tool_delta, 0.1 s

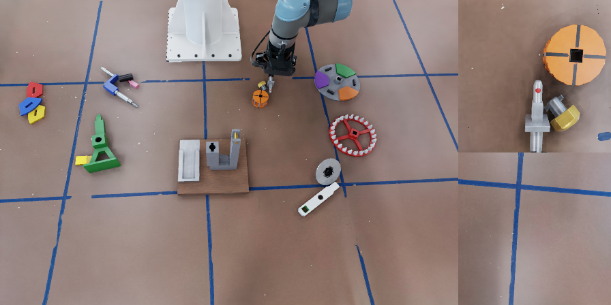R -868 627 371, -7 100 5, -99 -6 -12, 87. L 178 777 676, 0 99 14, -100 -1 10, 7. Camera 804, 4 90 43, 100 -4 0

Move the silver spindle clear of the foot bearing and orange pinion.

R500500500500500500501 L495500467500500500493
